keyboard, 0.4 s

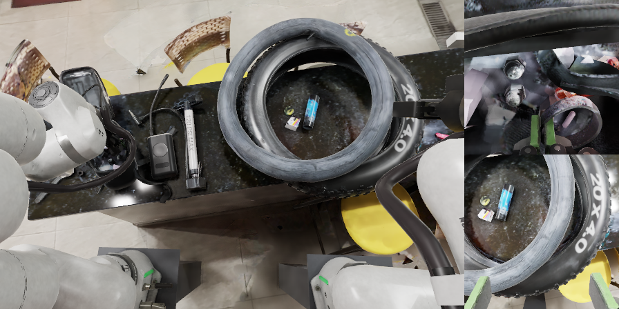R 358 527 272, 2 89 46, 100 -2 -1, 91. L -369 867 332, 8 100 5, -53 0 85, 8. Camera 923, -2 95 32, 100 2 0

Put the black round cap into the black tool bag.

L> d1 x8
